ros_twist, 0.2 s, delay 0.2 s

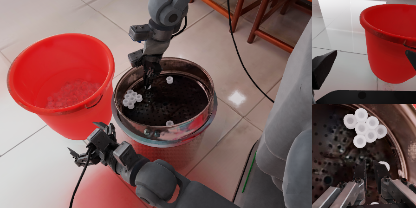R 464 -83 329, 12 22 -97, 79 -61 -4, 13. L 534 193 363, 94 -18 -29, -17 -98 4, 101. Camera 157 439 1078, 26 -51 -82, -89 -45 0

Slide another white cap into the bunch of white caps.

right_twist: {linear: {x: 0.002, y: -0.032, z: -0.001}, angular: {x: -0.05, y: -0.16, z: 0.26}}
right_gripper: {position: 0.012}
left_twist: {linear: {x: 0.000, y: 0.000, z: 0.000}, angular: {x: 0.00, y: 0.00, z: 0.00}}
left_gripper: {position: 0.101}
